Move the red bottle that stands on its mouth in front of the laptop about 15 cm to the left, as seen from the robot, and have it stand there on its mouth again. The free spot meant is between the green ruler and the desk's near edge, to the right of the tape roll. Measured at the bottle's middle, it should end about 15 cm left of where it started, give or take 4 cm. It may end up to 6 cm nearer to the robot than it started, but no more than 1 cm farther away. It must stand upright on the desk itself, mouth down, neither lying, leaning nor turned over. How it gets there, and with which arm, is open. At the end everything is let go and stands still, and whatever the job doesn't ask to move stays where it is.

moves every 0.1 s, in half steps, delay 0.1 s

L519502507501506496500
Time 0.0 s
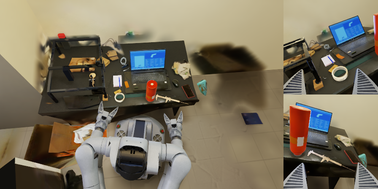C560 R569788376509538592596473502119e516748223 L444784389514534593593528476119e441750225

L536504513502512494500
L563506526504520489500e439544531
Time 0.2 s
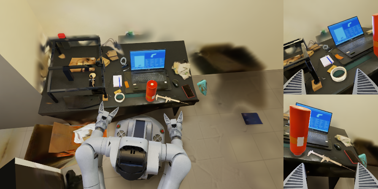C560 R569788376509538592596473502119e516748223 L446784390517534593593527473119e440751226

L585508536506526485500e423558546
L600514541506532483500
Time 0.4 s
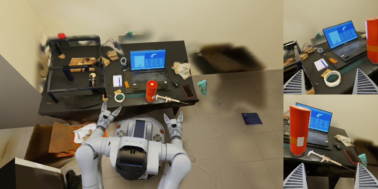C560 R569788376509538592596473502119e516748223 L453785393525531592592523467119e435756229

L605512544507534481500
L606506548507534481500
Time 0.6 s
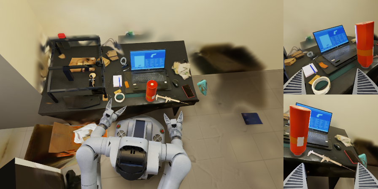C560 R569788376509538592596473502119e516748223 L466788398541527587587516454119e429764237

L605502550509534482500e467572594
L603502551509534482500e470566602
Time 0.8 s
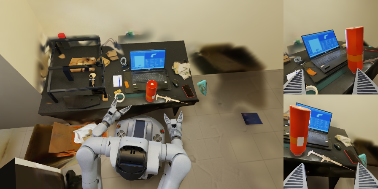C560 R569788376509538592596473502119e516748223 L475788401550523583584512446119e427770244

L603504549509534482500
L604500554510534480500
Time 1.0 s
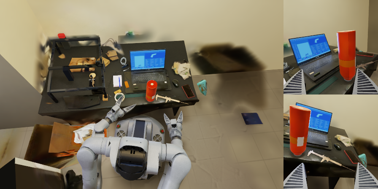C560 R569788376509538592596473502119e516748223 L485790405561518577577508437119e424776254

L603498556510534480500
L591496553509530482500
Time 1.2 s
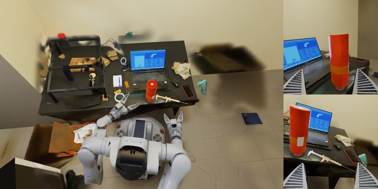C560 R569788376509538592596473502119e516748223 L496791410571511569569504428119e423782265

L578494548507526486500
L554492537506518489500
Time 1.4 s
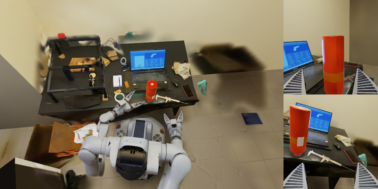C560 R569788376509538592596473502119e516748223 L508791416580504560560501420119e424786279

L534492528505512493500
L518494515503506497500
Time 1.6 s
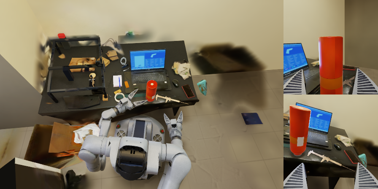C560 R569788376509538592596473502119e516748223 L510791418582501557557501418119e424787284

L506494507
L502496501
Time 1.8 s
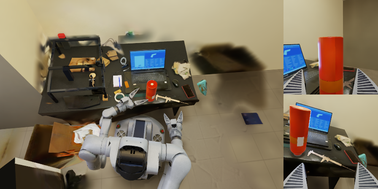C560 R569788376509538592596473502119e516748223 L512791420583500556556501417119e424787287

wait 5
L519498511
L537500520
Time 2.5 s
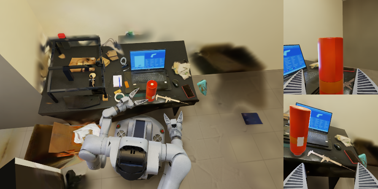C560 R569788376509538592596473502119e516748223 L513790420583500555555501417119e425787288

L547502535
L553502541
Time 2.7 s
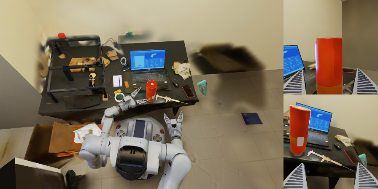C560 R569788376509538592596473502119e516748223 L517790422584499555555501416119e426788290

L549500540
L540500536
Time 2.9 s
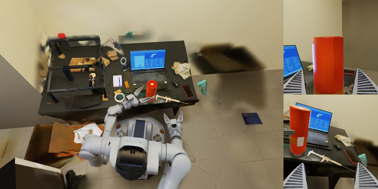C560 R569788376509538592596473502119e516748223 L523790425584499555555501416119e429788295

L521502523
L513502516
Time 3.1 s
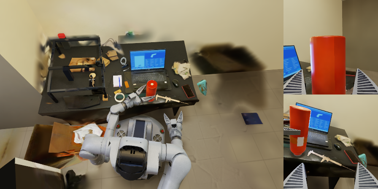C560 R569788376509538592596473502119e516748223 L527789428584499555555501416119e431789298

L515504516
L512504513
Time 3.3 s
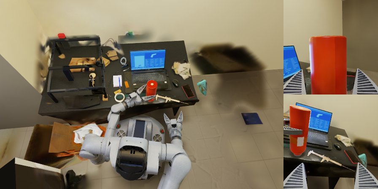C560 R569788376509538592596473502119e516748223 L528790429584499555555501416119e432789299

L507504511
L502506507498500499460
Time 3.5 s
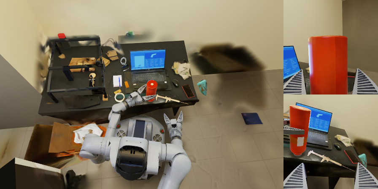C560 R569788376509538592596473502119e516748223 L530789430584499555555501416119e432789300

L499506504498500499460
L499502502500500500477
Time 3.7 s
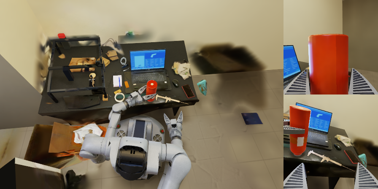C560 R569788376509538592596473502119e516748223 L530790431584499555555501416094e432789301

L497500501500498500485
L497500501499498502485
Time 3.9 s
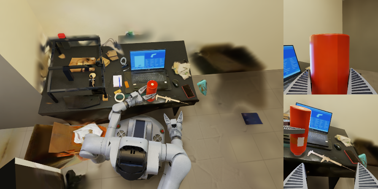C560 R569788376509538592596473502119e516748223 L530790431584499555555501416091e433789301

L497500501499500502485
L499490502
